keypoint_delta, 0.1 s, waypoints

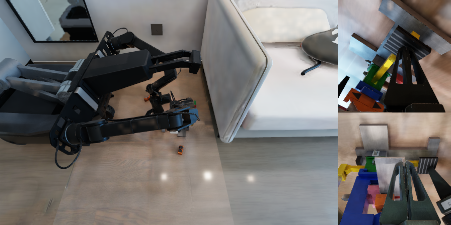R 36 842 554, 1 100 4, -100 0 7, 3. L -24 928 640, 34 91 -23, -37 36 86, 0. Camera 980, 1 79 61, 100 -1 0

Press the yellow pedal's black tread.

R495501504495499499504499500 L501478500500499501500500500
